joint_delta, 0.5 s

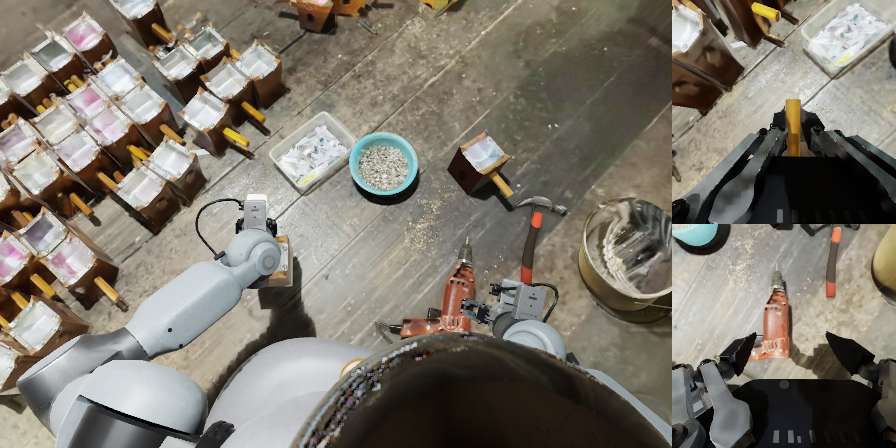R joints -41 32 -36 113 91 -22 52, 350 -222 195, 39 3 -92, 7 -100 0, 91. L joints 65 -52 -2 -96 -68 25 -54, 403 352 143, 46 30 -84, 32 -93 -16, 19. Camera 106 56 1236, 30 9 -95, 30 -96 0

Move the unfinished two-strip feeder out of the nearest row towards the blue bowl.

R500500500500500500500501 L415478600521517528507481
